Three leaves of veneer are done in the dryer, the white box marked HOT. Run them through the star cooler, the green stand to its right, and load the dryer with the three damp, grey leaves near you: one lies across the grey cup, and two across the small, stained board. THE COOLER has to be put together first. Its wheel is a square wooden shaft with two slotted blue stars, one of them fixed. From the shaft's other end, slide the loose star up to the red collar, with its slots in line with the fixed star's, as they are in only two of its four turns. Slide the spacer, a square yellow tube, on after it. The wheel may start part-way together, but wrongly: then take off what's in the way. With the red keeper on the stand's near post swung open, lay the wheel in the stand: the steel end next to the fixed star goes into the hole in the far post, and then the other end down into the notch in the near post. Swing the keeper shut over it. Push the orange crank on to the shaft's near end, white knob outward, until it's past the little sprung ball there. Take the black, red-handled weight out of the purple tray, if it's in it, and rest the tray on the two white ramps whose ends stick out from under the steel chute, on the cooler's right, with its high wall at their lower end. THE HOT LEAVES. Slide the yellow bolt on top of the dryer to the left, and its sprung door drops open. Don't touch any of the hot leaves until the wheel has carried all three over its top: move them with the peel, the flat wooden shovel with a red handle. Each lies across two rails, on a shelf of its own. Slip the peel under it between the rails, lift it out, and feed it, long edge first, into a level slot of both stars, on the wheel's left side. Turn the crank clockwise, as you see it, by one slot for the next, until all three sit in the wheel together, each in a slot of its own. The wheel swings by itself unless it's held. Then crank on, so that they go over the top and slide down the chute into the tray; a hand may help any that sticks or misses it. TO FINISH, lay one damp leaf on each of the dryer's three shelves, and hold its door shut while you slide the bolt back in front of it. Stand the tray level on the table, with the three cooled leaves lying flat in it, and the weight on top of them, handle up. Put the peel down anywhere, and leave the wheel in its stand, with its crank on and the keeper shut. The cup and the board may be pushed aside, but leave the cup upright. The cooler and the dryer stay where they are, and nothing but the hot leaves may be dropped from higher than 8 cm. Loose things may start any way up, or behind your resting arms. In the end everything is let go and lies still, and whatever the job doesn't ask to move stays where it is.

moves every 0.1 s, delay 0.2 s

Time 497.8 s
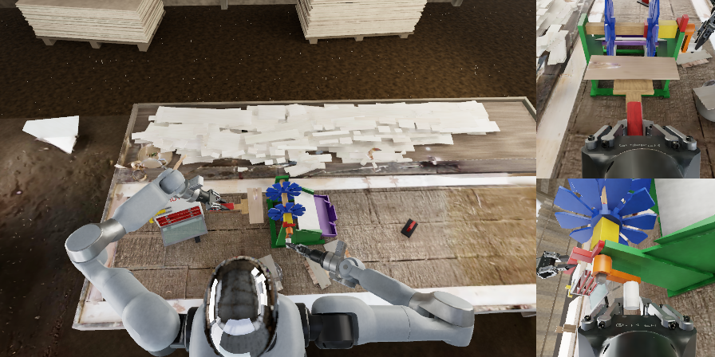C556 R518810370424541551550586504023e626724282 L457795407566575506510499401022e361719330

L501497501
L501497501
L501497501
L501497501
L501498501
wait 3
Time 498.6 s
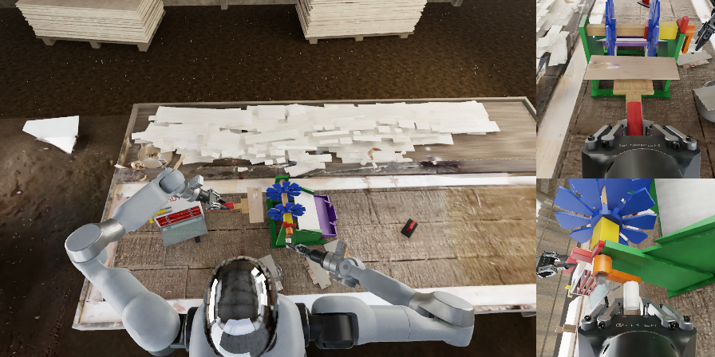C556 R518810370424541551550586504023e626724282 L457795408566575506510500401022e362718331

hold
L504493499500500503490
L506488500500501506490
L509483500500501506490
L508485499499501506490
L511492499500501505490
L516497500
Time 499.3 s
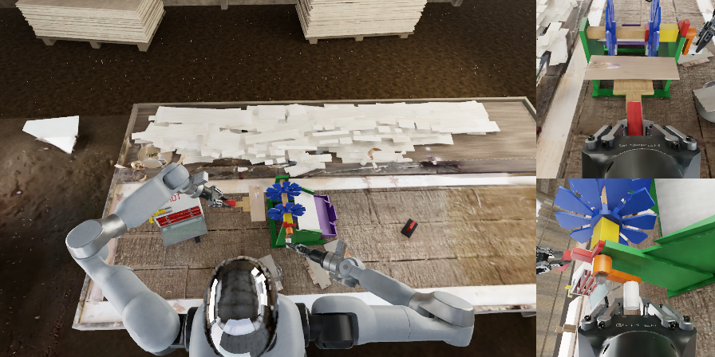C556 R518810370424541551550586504023e626724282 L459790408561579506510500401022e363716333

L518502500
L518502501
L519503501
L517503501e510496510
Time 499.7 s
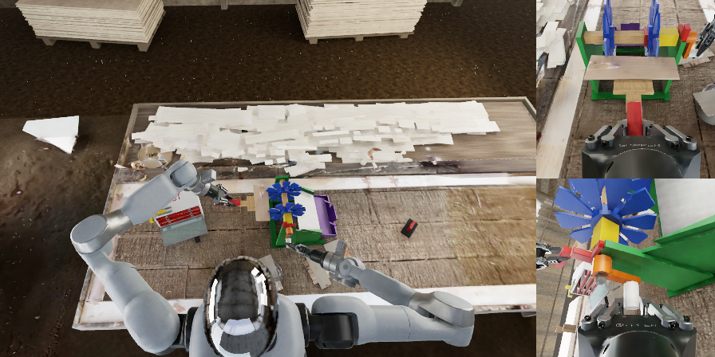C556 R518810370424541551550586504023e626724282 L465788408558581506509501400022e366714336

L511503501e507493507
L508502502
L508502503
L509502501
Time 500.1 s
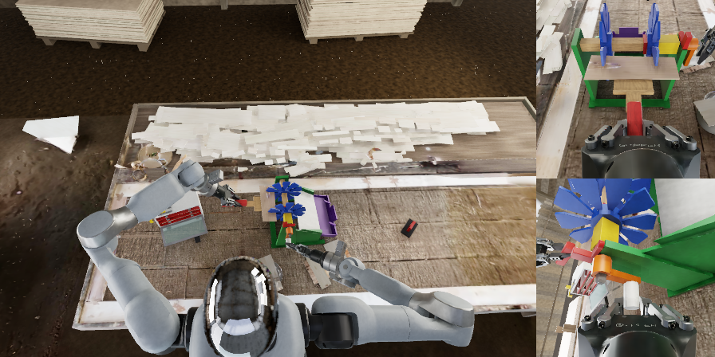C556 R518810370424541551550586504023e626724282 L472789409558581505509500400022e369713340

L507502501
L503502500e504492503
L501504500e502491502
L497506501
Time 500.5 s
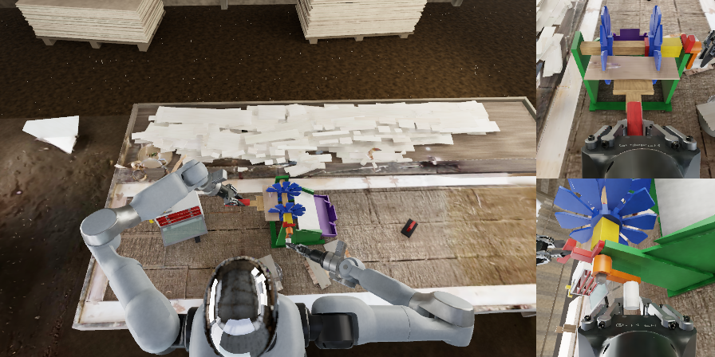C556 R518810370424541551550586504023e626724282 L475789409558581505509500400022e371713341

L499507500
L498507500
L498506499
L499504499e501496501
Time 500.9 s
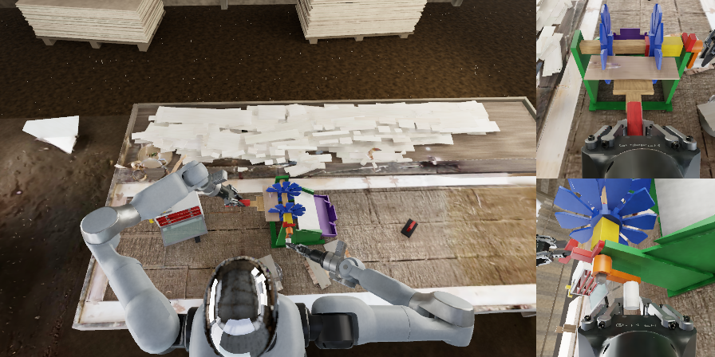C556 R518810370424541551550586504023e626724282 L475791409558581506509500400022e372711342

L499503500e501496501
hold
hold
hold
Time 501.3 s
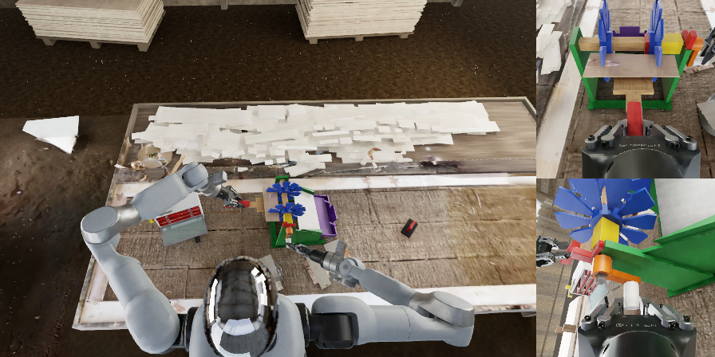C556 R518810370424541551550586504023e626724282 L474792409558581505509500400022e371710341

hold
L485499499
L470498498
L466497498
L468497496
L467497495
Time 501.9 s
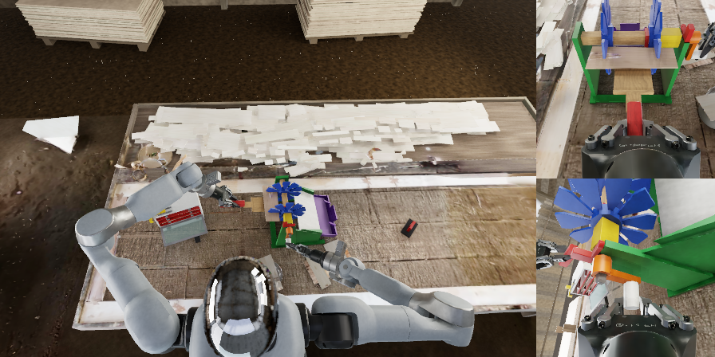C556 R518810370424541551550586504023e626724282 L467792409558581506509500400022e368709338

L468498497
L470502492500494500490
L469504487500488500490
L476509480500484499490
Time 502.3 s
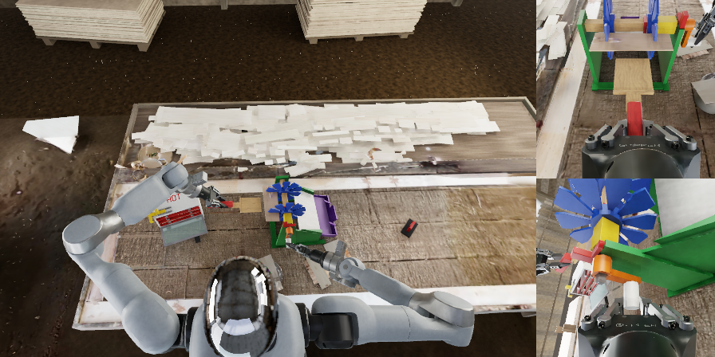C556 R518810370424541551550586504023e626724282 L455791408558581507511501401022e362708331

L488513477500482499490
L493514474500482499490
L494512474500483499490
L493512475500482498490
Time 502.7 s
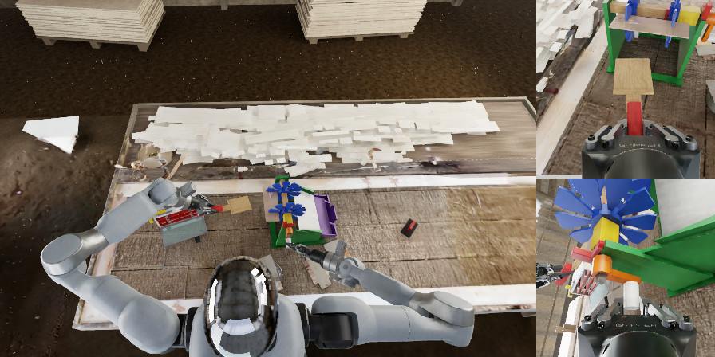C556 R518810370424541551550586504023e626724282 L445794403555581522535502406022e352711317

L493513475501482498490
L492513475501482499490
L494513474500482499490
L493512475500482499490
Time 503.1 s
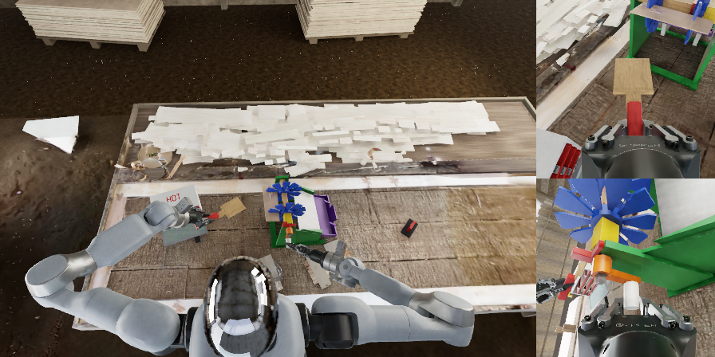C556 R518810370424541551550586504023e626724282 L441799397549579537557503418022e347713305

L493512476500482499490
L492513477500481499490
L492514476500481499490
L491514476500482499490
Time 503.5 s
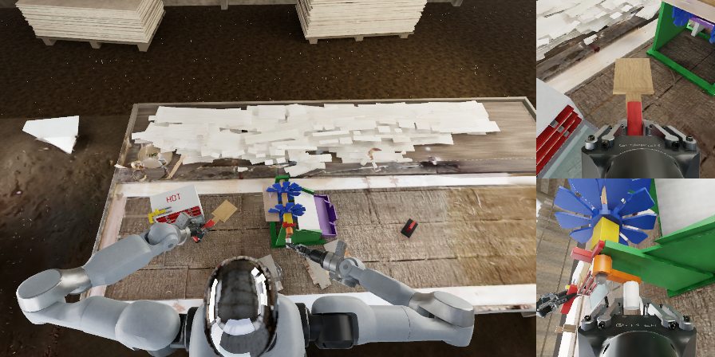C556 R518810370424541551550586504023e626724282 L436804389536578552580503440022e344714294

L491513477500482499490
L489514478500482499490
L489514479500482499490
L488514480500481499490
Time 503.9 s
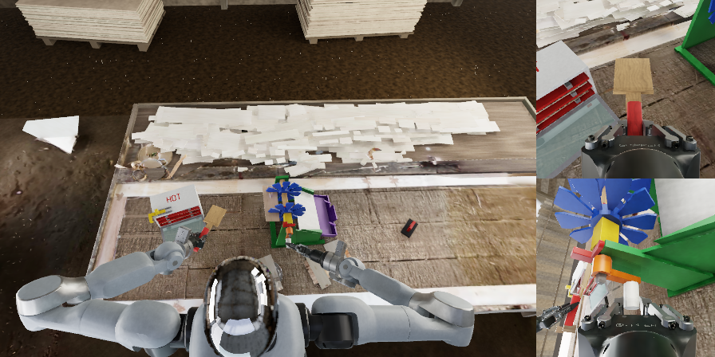C556 R518810370424541551550586504023e626724282 L431809382520577561594503466022e344716292

L488514481500481499490
L486515483500482499490
L484515485500482499490
L483513489500483499490
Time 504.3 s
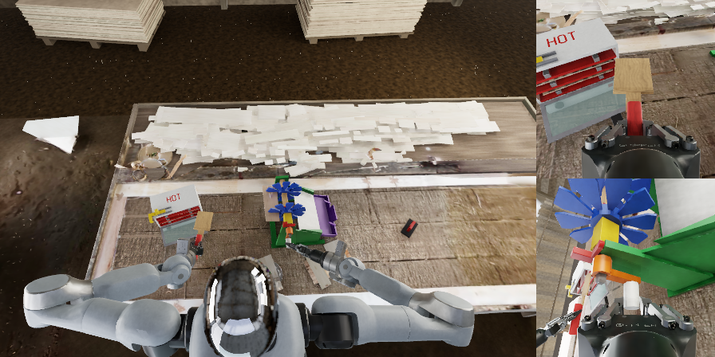C556 R518810370424541551550586504023e626724282 L425814377503575566600502494022e345719295

L485511492500486499490
L485509495500488499490
L491507497500494500490
L494505498500495500490
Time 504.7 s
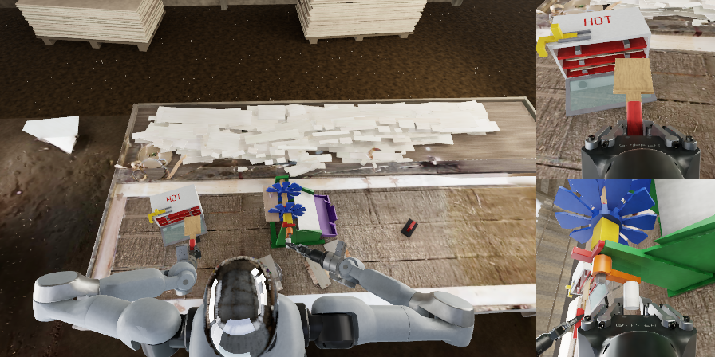C556 R518810370424541551550586504023e626724282 L418818374489575565599500517022e346722299

L493505498500494500490
L493505497499494500490e501507499
L493504498500495500490e501507498
L494504498500495500490
